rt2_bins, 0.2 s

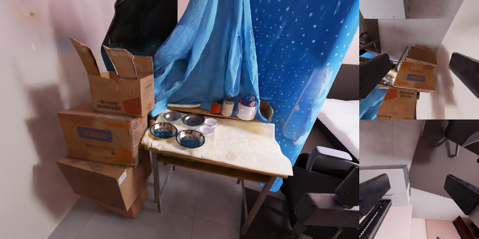R 364 -423 54, -1 -2 -100, -4 -100 2, 86. L 327 483 331, 26 -4 -96, -3 100 -5, 86. Base. Head 0 32. Camera 143 2 598, 84 0 -55, 1 -100 2

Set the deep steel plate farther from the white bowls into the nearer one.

0 128 128 128 128 128 128 0 128 128 128 128 128 128 0 134 134 132 128 128
